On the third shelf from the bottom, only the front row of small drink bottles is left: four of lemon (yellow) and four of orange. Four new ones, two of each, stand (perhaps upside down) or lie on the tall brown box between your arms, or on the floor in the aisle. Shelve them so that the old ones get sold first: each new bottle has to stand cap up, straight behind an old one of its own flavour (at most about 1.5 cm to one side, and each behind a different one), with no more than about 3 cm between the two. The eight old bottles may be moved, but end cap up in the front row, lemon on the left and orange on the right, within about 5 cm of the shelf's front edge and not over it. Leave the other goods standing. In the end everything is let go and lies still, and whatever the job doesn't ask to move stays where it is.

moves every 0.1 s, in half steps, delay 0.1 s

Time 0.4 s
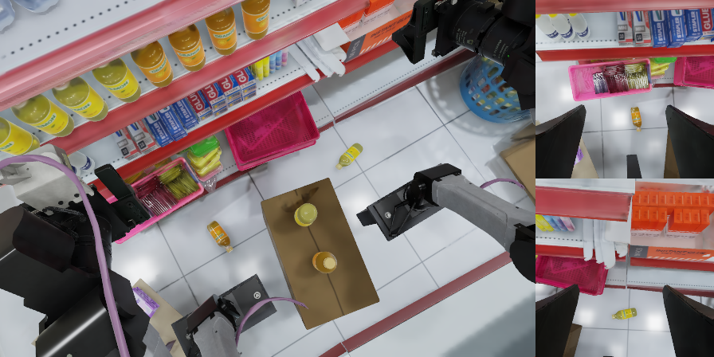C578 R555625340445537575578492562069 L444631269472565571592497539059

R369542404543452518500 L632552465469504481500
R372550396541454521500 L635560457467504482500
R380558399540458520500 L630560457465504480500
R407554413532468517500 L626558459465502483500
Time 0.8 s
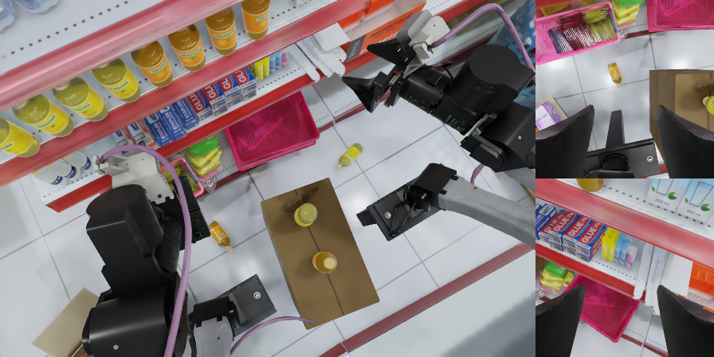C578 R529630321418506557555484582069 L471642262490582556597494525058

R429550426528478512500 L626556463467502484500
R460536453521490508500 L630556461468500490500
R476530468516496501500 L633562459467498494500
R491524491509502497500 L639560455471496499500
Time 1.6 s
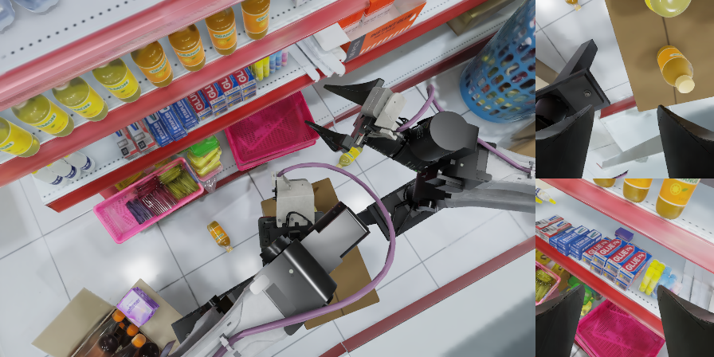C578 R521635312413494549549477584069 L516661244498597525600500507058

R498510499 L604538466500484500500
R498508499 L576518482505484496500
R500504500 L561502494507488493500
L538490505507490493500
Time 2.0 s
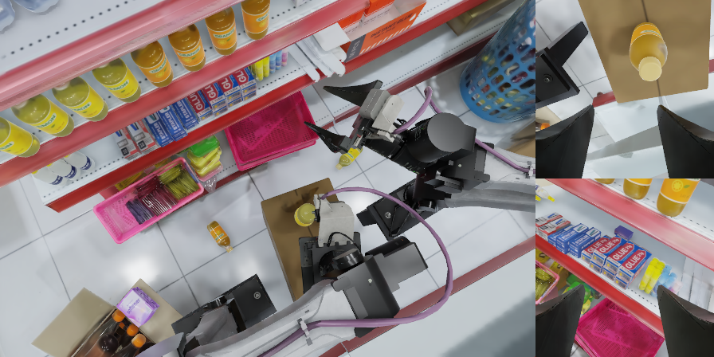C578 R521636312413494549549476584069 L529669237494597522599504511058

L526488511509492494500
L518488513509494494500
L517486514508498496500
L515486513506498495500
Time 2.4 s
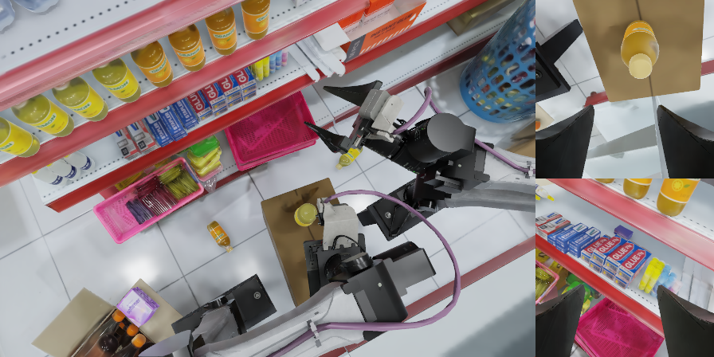C578 R521636312413494549549476584069 L530669237494597522599504513058

L515486513506500495500
L510490510505500496500
L507494507
L504498505
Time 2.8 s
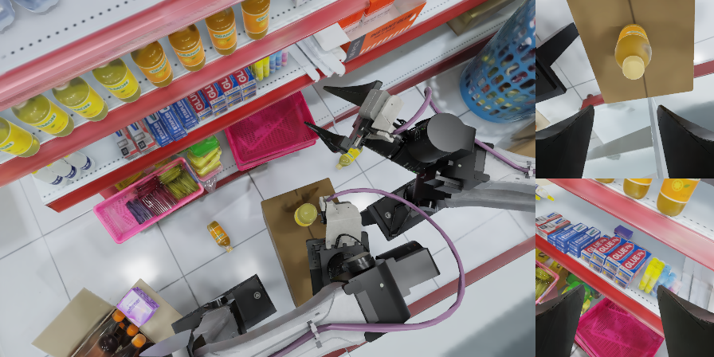C578 R521636312413494549549476584069 L532667239496597525599501513058

hold
hold
hold
L504518505
L508534510501500498500
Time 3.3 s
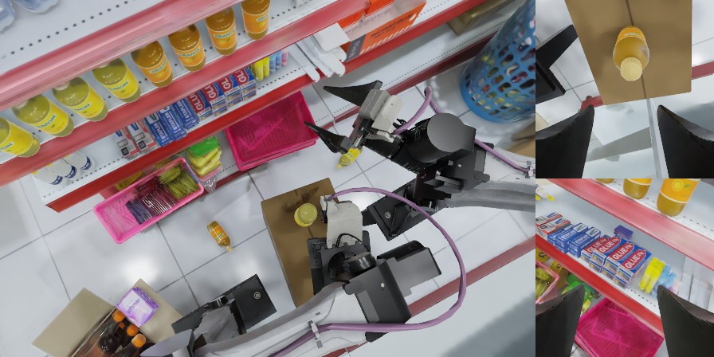C578 R521636312413494549549476584069 L533667239497597526599499513058

L500562514
L484586513497500508500
L475584512495500511500
L470570508495502511500
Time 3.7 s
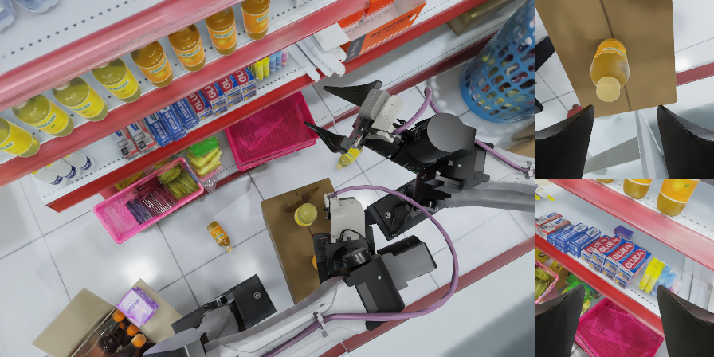C578 R521636312413494549549476584069 L537676243501596528599495514058

L473546501496504509500
L473530496496504509500
L476520493496504509500
L477518494494502508500
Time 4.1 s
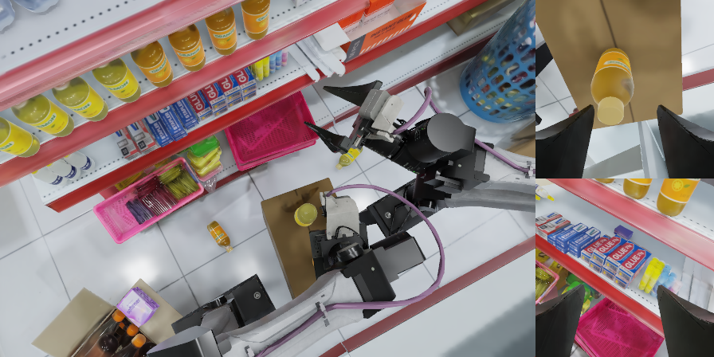C578 R521636312413494549549476584069 L536680244500596528599496514058

L477518494495502507500
L477518494495502507500
L483514496497502505500
L492506497
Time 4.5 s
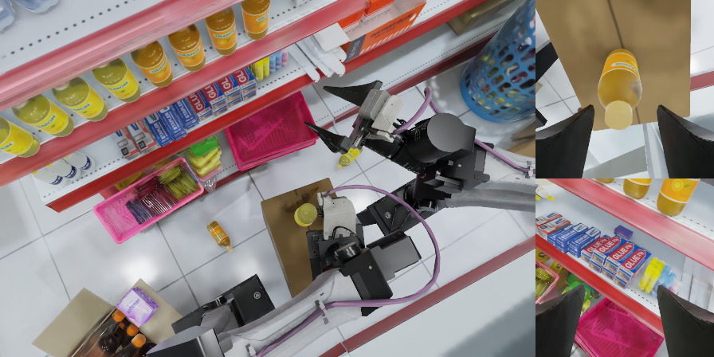C578 R521636312413494549549476584069 L534682243498596526599499513058

L497502498
hold
hold
hold
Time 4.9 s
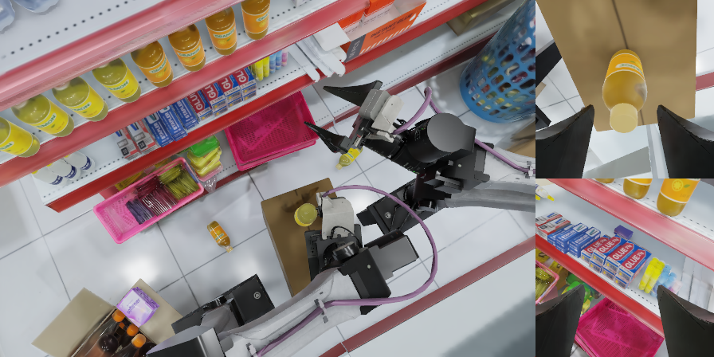C578 R521636312413494549549476584069 L533682243497596526599500513058

hold
L501498498498500499460
L501498498500500500460
L501498498500500500460
L501498498500500500477
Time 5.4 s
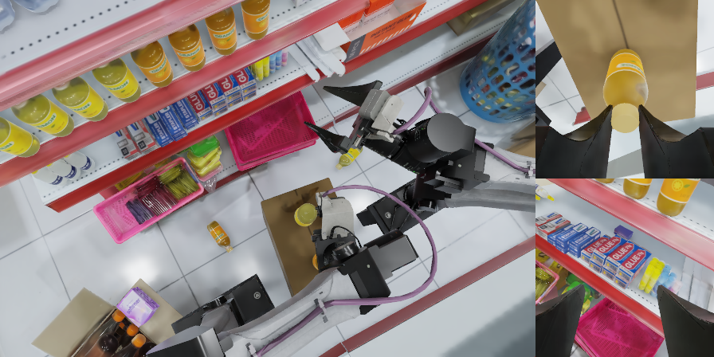C578 R521636312413494549549476584069 L533682243497597526599500513023

L501498498500500500478
L501498498500500500478
L501484498
L501472498
L501436506499498494490
L507400515501494488490
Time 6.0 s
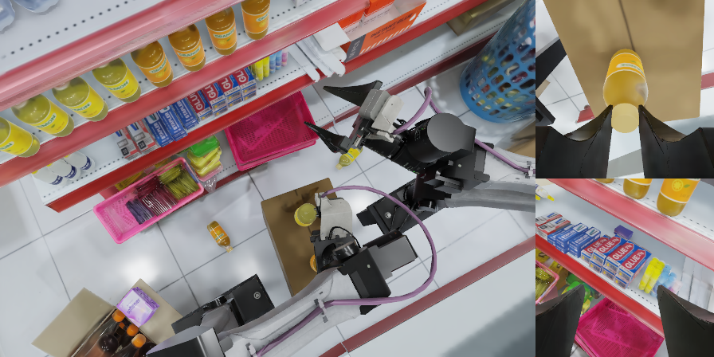C578 R521636312413494549549476584069 L530681242493597523599504513023

L498366545498482467490
L479350566495470451490
L454348580496466443490
L445354579500468441490
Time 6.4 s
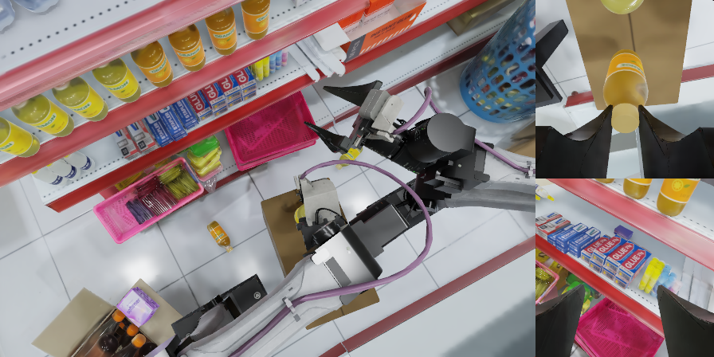C578 R521636312413494549549476584069 L522659254507598520592486536023

L442374586508472450490
L436388595516474460490
R500504483503496500500 L433404600523476474490
R498508464503490500500 L427416601526476487490
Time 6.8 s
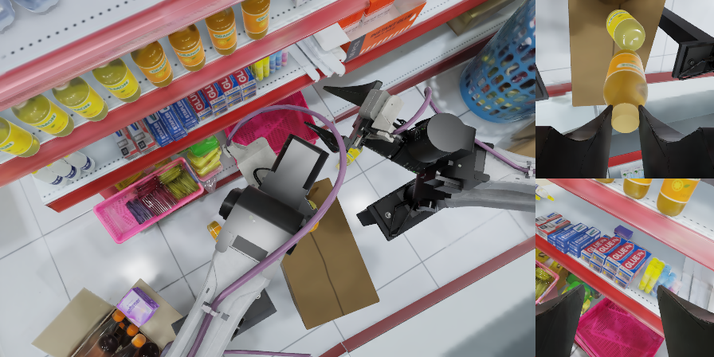C578 R521636310412494547547476585069 L508644270517594531578468553023

R500518420510478500500 L437434587525482493490
R501526386514470500500 L446446574522486496490
R497532378516470499500 L467456555518492495490
R491534394516476494500 L482458543516496494490
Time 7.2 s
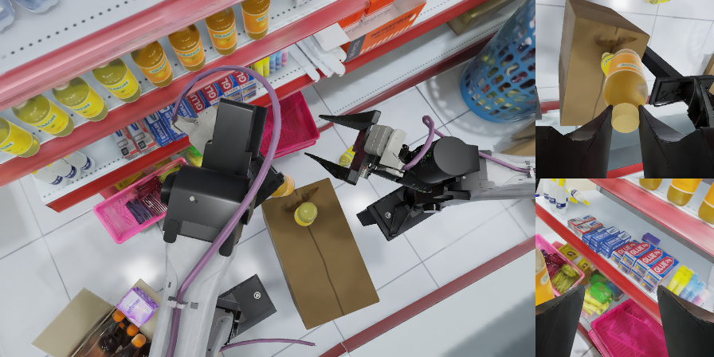C578 R519639292405490529530473591069 L498639280513591539572465559023

R491532433513488492500 L497466529513500495490
R491530460511496491500 L505470521512504494490
R496522485509502491500 L509472516512504494490
R498514496505504493500 L509472516512504494490
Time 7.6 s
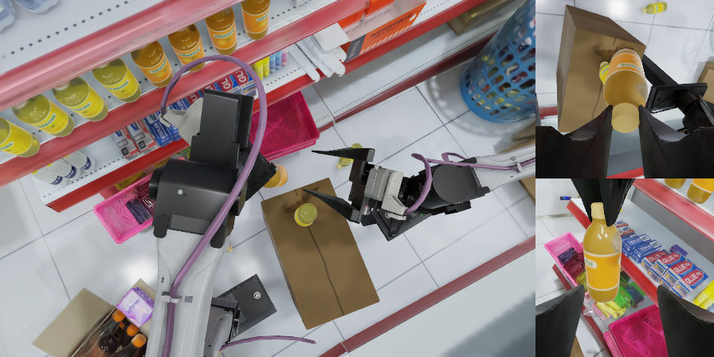C578 R518642281402491520522468592069 L497638282513591540572464559023

R500508503503504495500 L507472515509502494490
R499508502 L508472513509502494490
R498506499 L508478510508502496490
R498506499 L504488505
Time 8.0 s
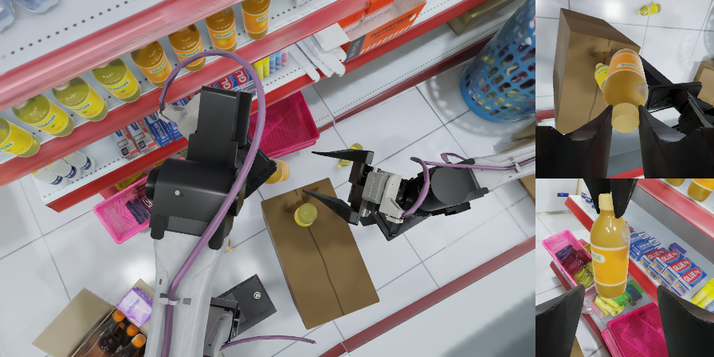C578 R518643282403491522523467592069 L498636283515589543572461557023

R498506499 L502494504
L500496503
hold
hold
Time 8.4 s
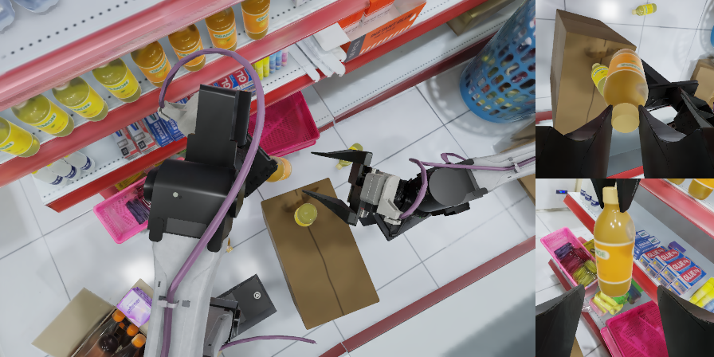C578 R518644282403492522523466591069 L498635284516589543572460557023

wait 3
R488502499497500500500
R476508500
R452512506494500501500
R436516511493502503500
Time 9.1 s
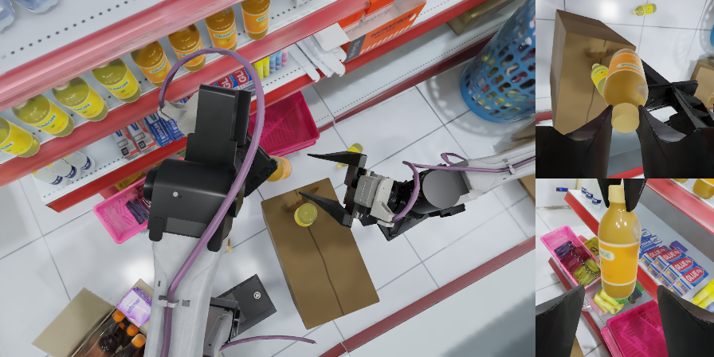C578 R514645281403493522523466591069 L498635284516589544572460557023

R433518516493500503500
R436510514493496503500
R449494513494496505500
R457476509493494510500
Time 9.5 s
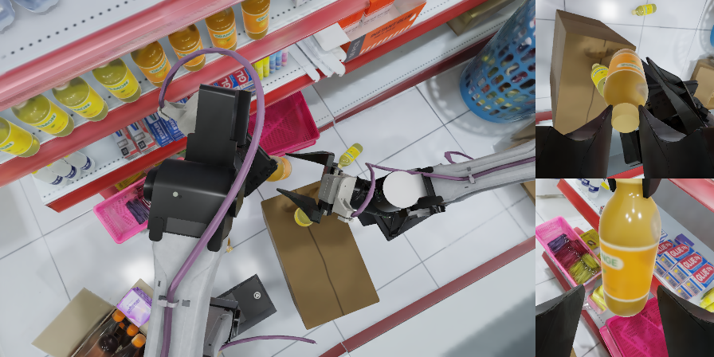C578 R504654285403498524523464591069 L498635284516589544572460557023

R471468504494494513500
R482468502495496511500
R487468501495496511500
R489466502495498511500
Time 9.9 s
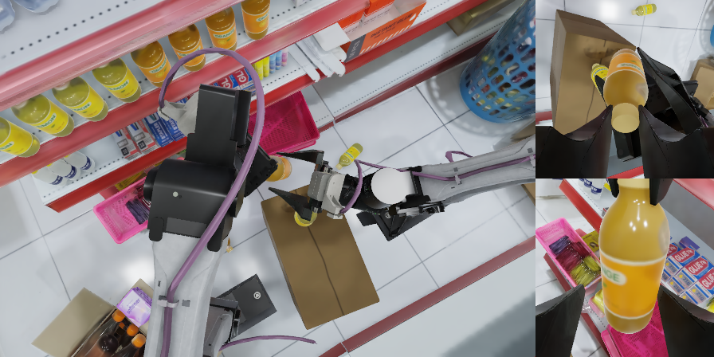C578 R502654285403498523522465591069 L498635284516589544572460557023

R489468505495500511500
R489468505495500511500
R493476503496500509500
R497488500
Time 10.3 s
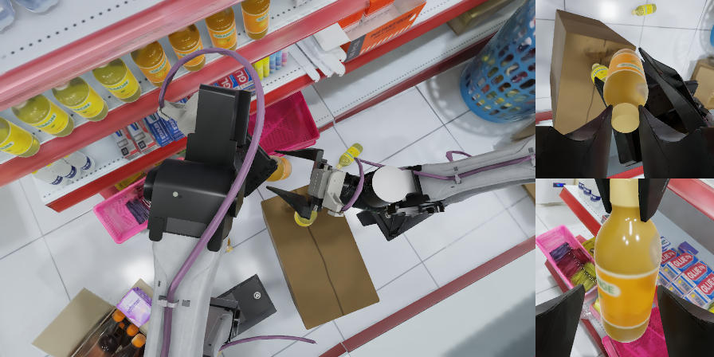C578 R501650285403494523523467592069 L498635284516589544572460557023

R499494502
hold
R499498502500500500460
R500498500500500500460
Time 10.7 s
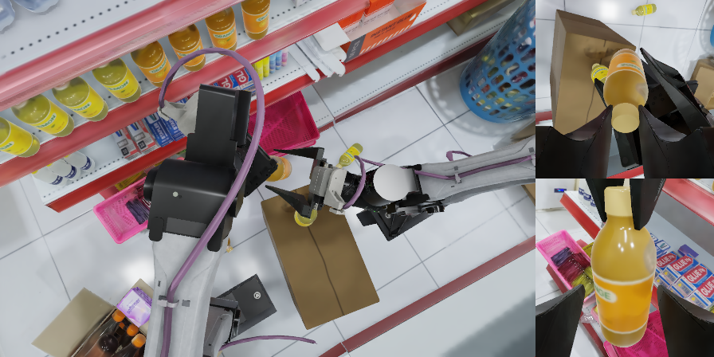C578 R501650285403494522523468592051 L498635284516589544572460557023

R500500500500500500460
R500500497500498500460
R500500497500498500460
R500500497500498500460
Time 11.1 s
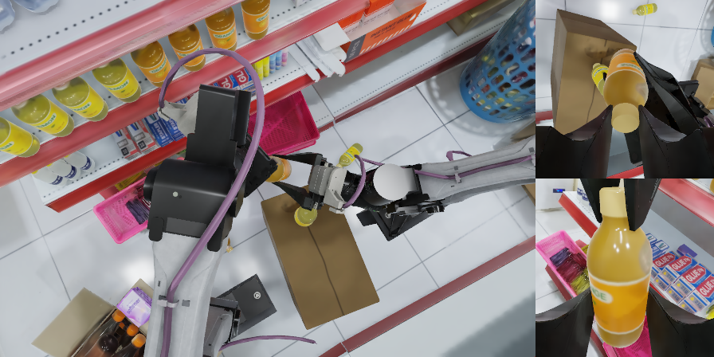C578 R501650286403493523524468592044 L498635284515589543572460557023

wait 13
L500500500500500500536
L500500500500500500536
L501500498498500499529
R504494505 L498512489493500500500
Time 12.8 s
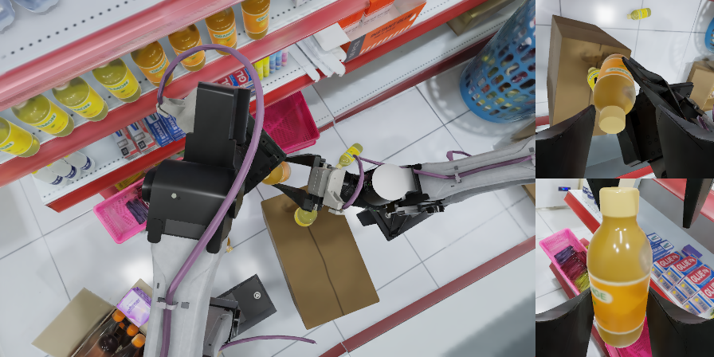C578 R500650284402495520520468593044 L498633285516587546572457555057

R503494509500506503490 L498512489493500500500
R503496509500508503490 L498512489494500501500
R503496509500506503490 L499510492
R503498509500506500490 L496496485
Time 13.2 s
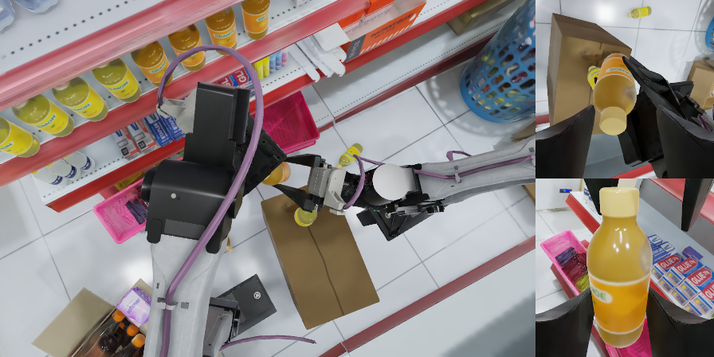C578 R500650285402493521522468592044 L498633285516587546572458555057

R503502507 L493482478
R511502515498506499490 L487448481507500505500
R520502524496510502490 L482416487519502508500
R545504551489520505490 L474432541549508532500
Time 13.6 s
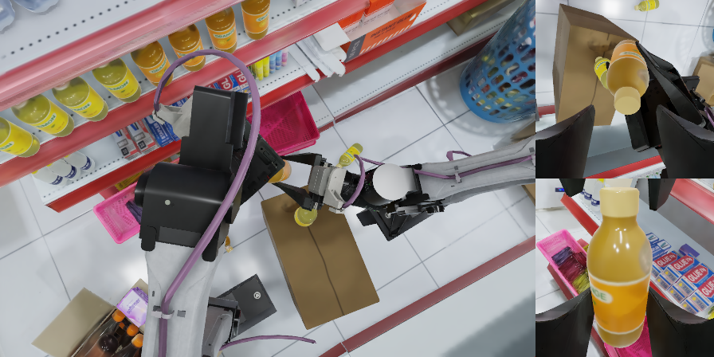C578 R501650286403494523524468592044 L497628280516588544572459556057

R567510579483530507490 L467464589573514553500
R582494616476548513490 L461490605582510572500
R584478634470558518490 L451510591572500582500
R570442641472564519490 L450512579566490583500
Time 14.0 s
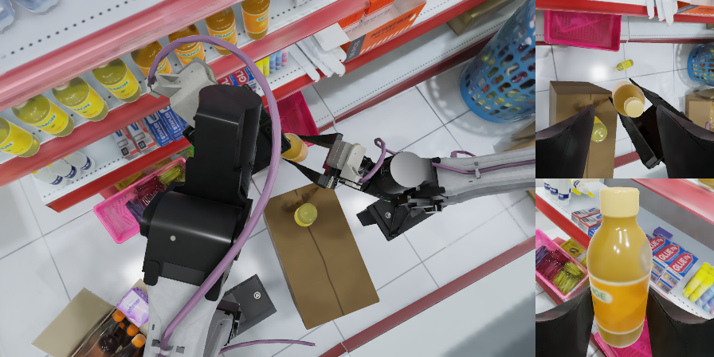C578 R513648302411492545545478586044 L496621298503559581584454530057

R554416640473564518490 L448512571559482583500
R539388632477560518490 L450514561550476579500
R539368630480558522490 L453516557542470576500
R538392610482550519490 L458514549535466568500
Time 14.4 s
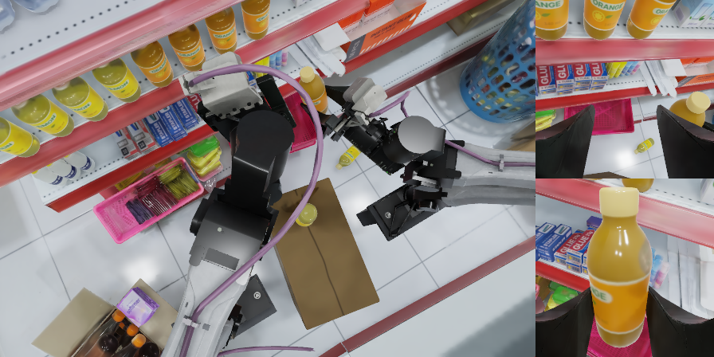C578 R521636325433497574574489567044 L493619313483519597593471522057

R535418593484542516490 L465520546527464565500
R523442562489530512490 L472534537519460560500
R514454544493520510490 L476538527514460554500
R507466522496510509490 L480540515510460548500
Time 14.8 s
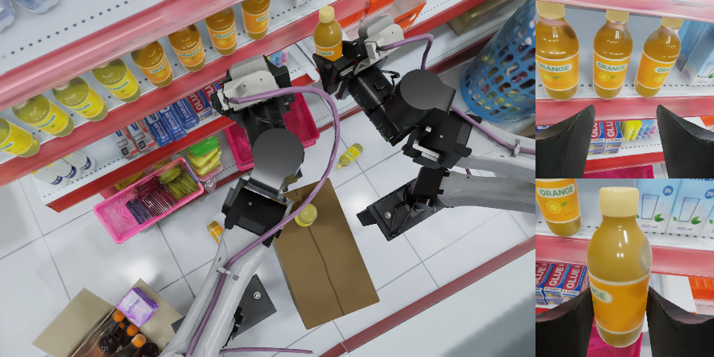C578 R525628337448501586585495552044 L491616323466486593593484532057

R505472513499506509490 L482542509509460543500
R503478507500502507490 L487546505504466539500
R503480507501502506490 L493550507497472539500
R501478506501502506490 L498542503490482532500
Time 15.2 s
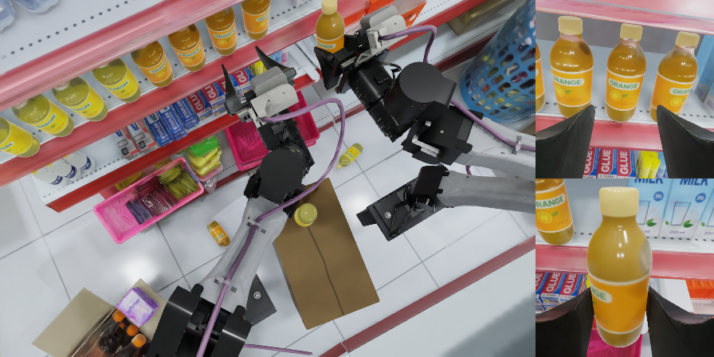C578 R526627338450501586586497550044 L488617325453467582588489546057

R501480506 L502534501486490524500
R500482503 L502522497488494514500
R500490503 L503518495491498509500
R500496500 L505516496494498505500
